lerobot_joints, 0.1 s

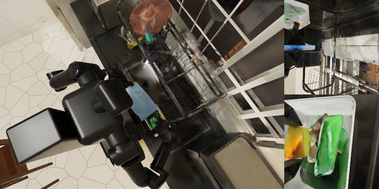R joints -2 -46 23 -117 80 -60 61, 296 -203 73, 24 12 -96, -14 99 8, 70. L joints 50 20 19 -115 91 50 -35, 218 155 210, 67 -74 -3, 5 1 100, 10. Camera 118 -183 1310, 12 21 -97, 87 -49 0
{"right_j1.pos": -1.6, "right_j2.pos": -45.9, "right_j3.pos": 22.7, "right_j4.pos": -116.7, "right_j5.pos": 79.5, "right_j6.pos": -60.0, "right_j7.pos": 60.5, "right_grip.pos": 68, "left_j1.pos": 50.0, "left_j2.pos": 19.9, "left_j3.pos": 19.1, "left_j4.pos": -115.4, "left_j5.pos": 91.2, "left_j6.pos": 49.9, "left_j7.pos": -35.2, "left_grip.pos": 10}

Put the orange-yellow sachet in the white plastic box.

{"right_j1.pos": -1.4, "right_j2.pos": -45.2, "right_j3.pos": 23.6, "right_j4.pos": -115.0, "right_j5.pos": 82.6, "right_j6.pos": -59.7, "right_j7.pos": 57.9, "right_grip.pos": 28, "left_j1.pos": 50.0, "left_j2.pos": 19.9, "left_j3.pos": 19.1, "left_j4.pos": -115.4, "left_j5.pos": 91.2, "left_j6.pos": 49.9, "left_j7.pos": -35.2, "left_grip.pos": 0}
